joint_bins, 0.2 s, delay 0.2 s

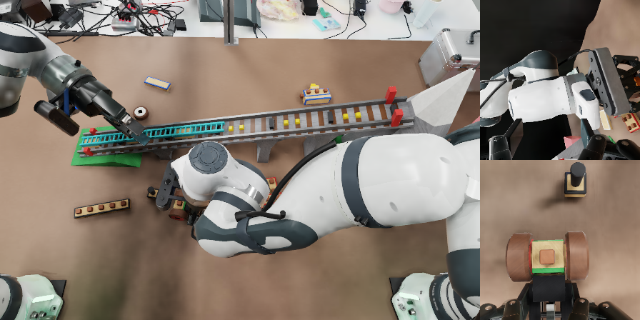R joints 70 34 -1 -110 8 153 -18, 242 99 48, 2 18 -98, 99 -17 -1, 47. L joints -23 1 9 -133 -66 84 -126, 316 187 324, -56 -80 -22, 22 12 -97, 69. Camera -1 -5 847, 45 -3 -89, 0 -100 3

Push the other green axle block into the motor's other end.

129 133 127 128 127 133 129 20 128 128 128 128 128 128 128 199
